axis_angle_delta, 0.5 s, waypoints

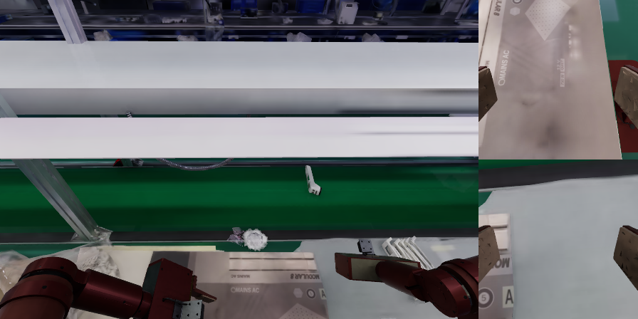R 530 -305 100, 54 -5 -84, -9 -100 1, 74. L 385 56 160, -1 -64 -77, -100 0 1, 74. Base. Head 0 42. Camera 270 -1 686, 74 -2 -67, -1 -100 1

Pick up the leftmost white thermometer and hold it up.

right position: 0.0 0.0 0.0; rotation: -0.67 0.20 0.72 0.1
left position: 0.0 0.0 0.0
base: 2.3 1.0 0.0
